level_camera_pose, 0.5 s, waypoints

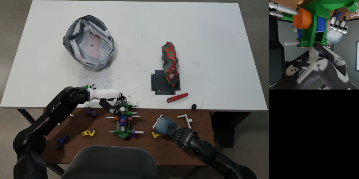R 134 1080 377, -14 97 -21, -84 -1 55, 54, tips -75 80 153, -81 148 162, -83 101 130, -110 121 131, -96 103 84. L -45 931 420, 69 27 -67, 70 -1 72, 20, tips 65 99 154, 69 143 159, 74 111 130, 101 133 132, 88 112 84. Camera 1102, 1 87 49, 100 -1 0
R534770344486597479416499555054t500500500i500500500m500500500r500500500l500500500 L489733355569527433570499572020t500500500i500500500m500500500r500500500l500500500

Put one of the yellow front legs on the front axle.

R532774343485596478416500555017t500505499i500492499 L489733355569528433570500572000
